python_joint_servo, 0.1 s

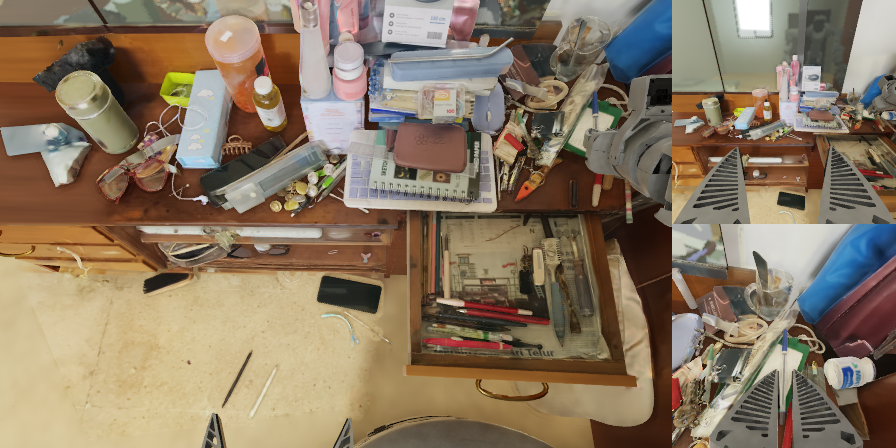R joints -5 8 -4 -48 3 -52 -22, 797 -196 108, 66 -20 -73, -10 -98 17, 17. L joints 128 -4 -8 -164 -6 17 -5, 338 266 269, 93 2 -37, 2 -100 1, 119. Camera 370 192 717, 38 7 -92, 5 -100 -5
right.servo_j([-0.090, 0.148, -0.063, -0.844, 0.055, -0.904, -0.390])
right.gripper.move(0.017)
left.servo_j([2.229, -0.063, -0.140, -2.857, -0.102, 0.305, -0.082])
left.gripper.move(0.119)

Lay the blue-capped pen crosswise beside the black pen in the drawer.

right.servo_j([-0.080, 0.146, -0.063, -0.822, 0.058, -0.896, -0.389])
